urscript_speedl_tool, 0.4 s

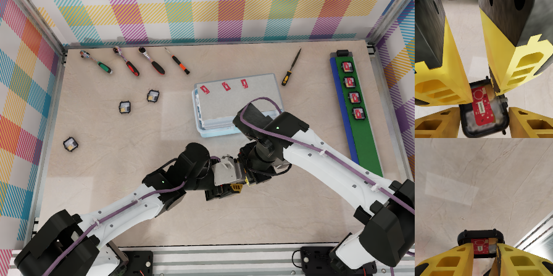R 92 776 192, -24 96 -17, 41 -6 -91, 18. L 65 786 185, 84 53 13, 16 -1 -99, 38. Camera 902, -2 93 36, 100 2 0

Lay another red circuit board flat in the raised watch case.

speedl(in_tool([-0.010, -0.016, -0.005, -0.06, -0.06, 0.04]), a=5) # right
rq_move(211) # right
speedl(in_tool([0.000, 0.000, 0.000, 0.00, 0.00, 0.00]), a=5) # left
rq_move(255) # left
